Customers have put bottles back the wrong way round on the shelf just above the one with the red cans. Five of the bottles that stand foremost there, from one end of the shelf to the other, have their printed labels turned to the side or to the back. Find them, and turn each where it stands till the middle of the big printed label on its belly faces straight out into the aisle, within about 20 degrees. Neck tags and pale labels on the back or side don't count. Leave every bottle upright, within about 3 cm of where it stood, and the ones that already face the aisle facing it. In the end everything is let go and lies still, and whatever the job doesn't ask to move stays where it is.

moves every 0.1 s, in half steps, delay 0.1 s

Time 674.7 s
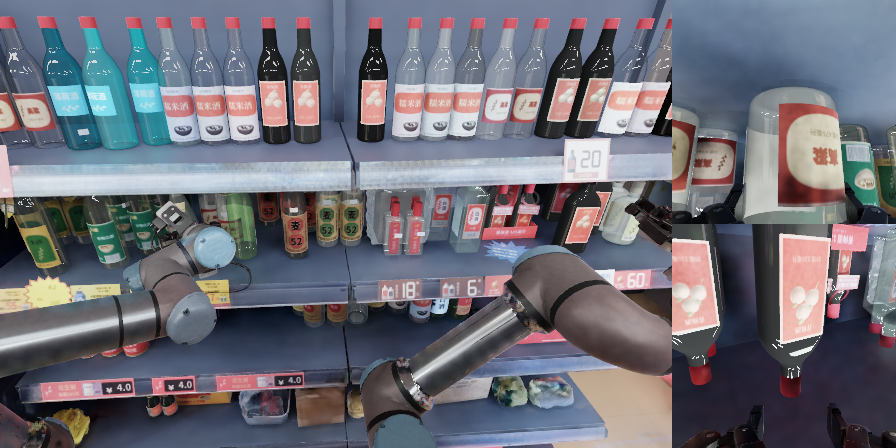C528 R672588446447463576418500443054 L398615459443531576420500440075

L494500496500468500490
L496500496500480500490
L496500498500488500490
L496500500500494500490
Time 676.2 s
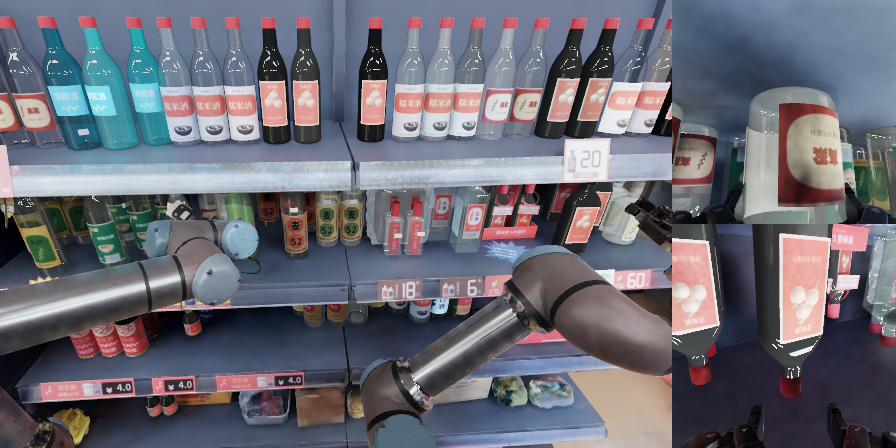C528 R672588446447463576418500443054 L397615459433530568429500430075

L523498477500500500513
L544496458500500500513
L559494439
L582486408500504500500
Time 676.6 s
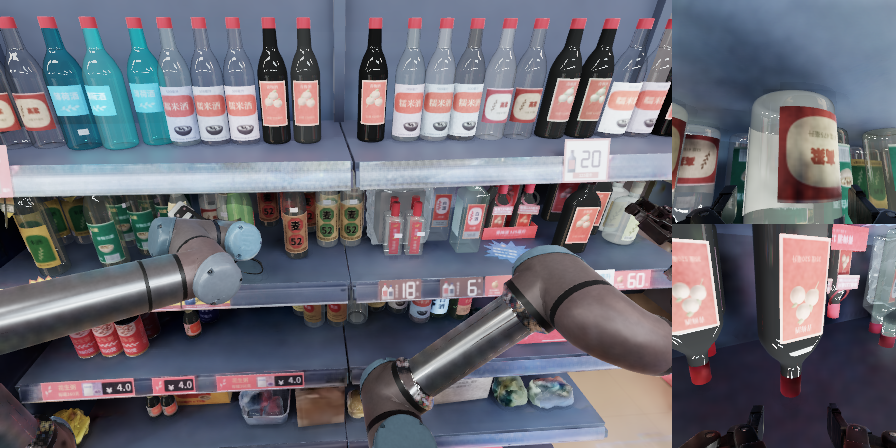C528 R672588446447463576418500443054 L401614456433530568429500430087

L602480381502506500500
L635474388502510502500
L663468404504512504500
L687466435506514504500
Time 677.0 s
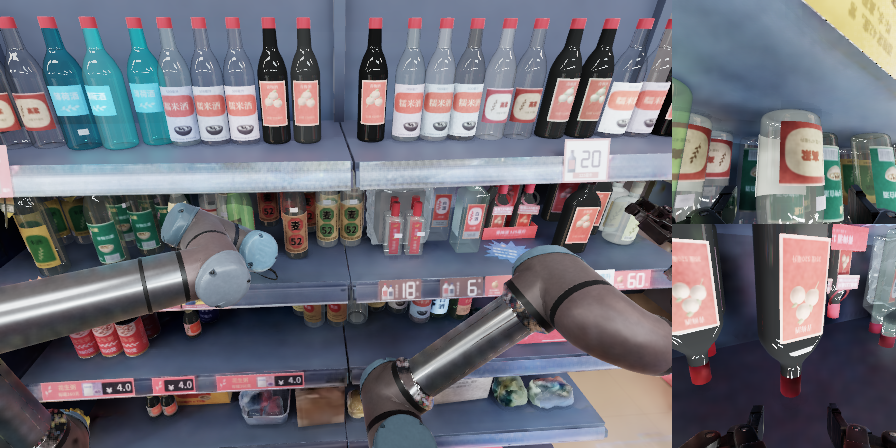C528 R672588446447463576418500443054 L414612443435530570427501432087

L706468460506514506500
L699470479506514506500
L689472491504512506500
L652478497504510504500
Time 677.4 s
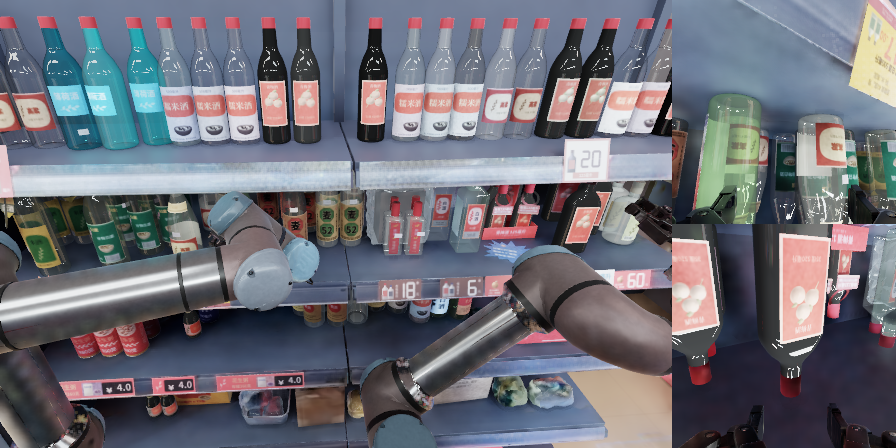C528 R672588446447463576418500443054 L438608439439527574423500436087

L618482500502508504500
L576488500
L546492500
L524496499
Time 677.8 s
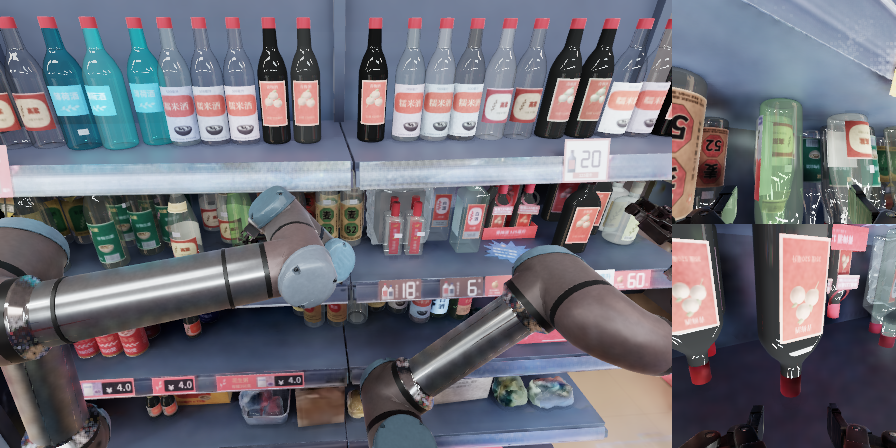C528 R672588446447463576418500443054 L451606439441525576421500439087

L512498499
L506500498
L504500498
hold
